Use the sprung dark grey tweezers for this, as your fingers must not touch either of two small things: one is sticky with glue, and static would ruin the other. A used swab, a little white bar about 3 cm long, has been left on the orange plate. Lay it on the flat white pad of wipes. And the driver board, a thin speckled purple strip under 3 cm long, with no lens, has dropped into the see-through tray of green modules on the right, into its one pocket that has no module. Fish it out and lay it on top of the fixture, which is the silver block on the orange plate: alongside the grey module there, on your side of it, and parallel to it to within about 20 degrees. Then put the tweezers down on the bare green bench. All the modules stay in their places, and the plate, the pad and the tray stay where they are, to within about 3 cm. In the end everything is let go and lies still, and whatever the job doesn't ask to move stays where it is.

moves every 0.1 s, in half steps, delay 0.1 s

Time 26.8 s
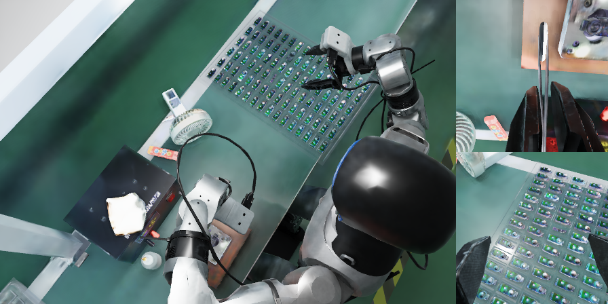C570 R541681364420559514519504598082e598674333 L488694287491599505454501411008e488633241

hold
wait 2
L494454497501498497500
L489406492502496495500
L477392487501482488500
L471406483499470485500
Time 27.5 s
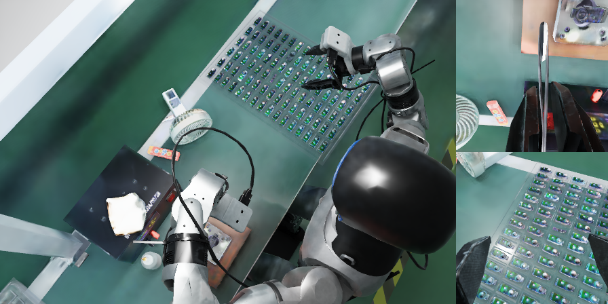C570 R541681364420559514519504598082e598674333 L486684286491599506455501411008e489629240

L467432484498460483500
L466446486499456485500
L466460486500454487500
L464466487499452489500e510480502
L466474486497454490500e512474505
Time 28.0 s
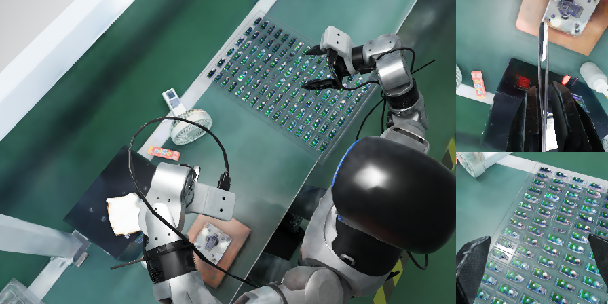C570 R541681364420559514519504598082e598674333 L479670283499600504482504402008e491625238

L468482485495454491500
L468490485494452489500
L466490486494450492500
L466490486494450492500
L467494484495450494500
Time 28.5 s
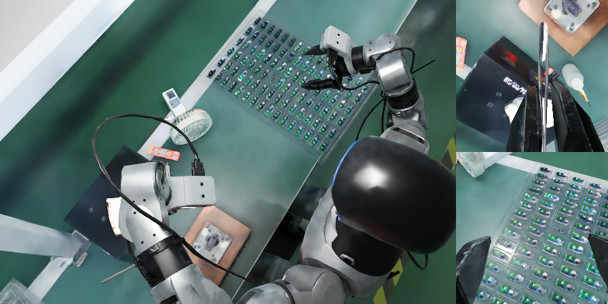C570 R541681364420559514519504598082e598674333 L473665281503600502515501401008e493620241

L467496484495452494500
L466496486495452496500
L466496486494452497500
L466498486495450498500
L466500486496450500500
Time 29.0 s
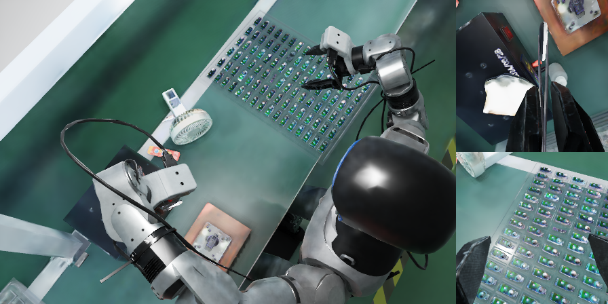C570 R541681364420559514519504598082e598674333 L467664278507600500547497412008e495617245

L465500484496450500500
L465502484494452501500
L464504483495452503500
L461506482496450505500
L459510483494450505500
